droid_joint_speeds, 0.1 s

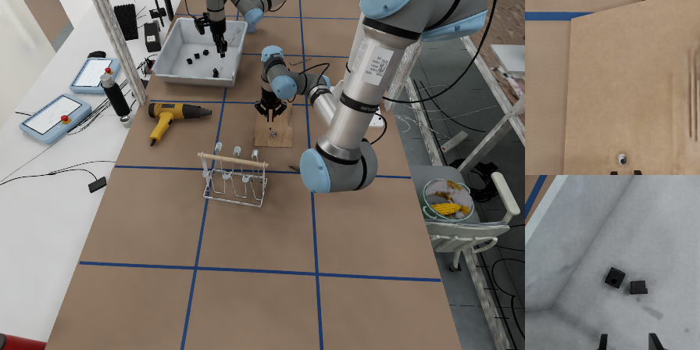R joints 50 -47 79 -90 122 22, 622 -215 128, 0 0 -100, 47 -88 0, 41. L joints -28 -119 -104 -91 -110 20, 372 164 70, 0 -1 -100, -100 2 0, 17. Camera 377 1111 1000, 2 -57 -82, -100 -3 0

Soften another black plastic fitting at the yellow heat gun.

[-0.37, -0.33, 0.69, -0.20, -0.21, 0.35, 0.54, -0.40, 0.37, -0.14, -1.00, -0.60, -0.12, 0.81]
